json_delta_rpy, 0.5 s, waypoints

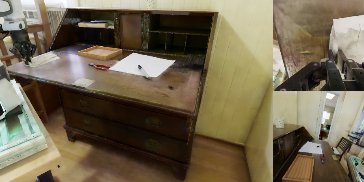R 167 361 10, -1 0 -100, 93 36 -1, 9. Camera 42 -672 302, 58 67 -47, 76 -65 1

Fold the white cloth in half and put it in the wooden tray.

{"arm": {"position": {"x": 15.7, "y": 6.8, "z": 57.2}, "rotation": {"roll": 3.4, "pitch": -7.8, "yaw": 0.4}, "grip": 0.00}}
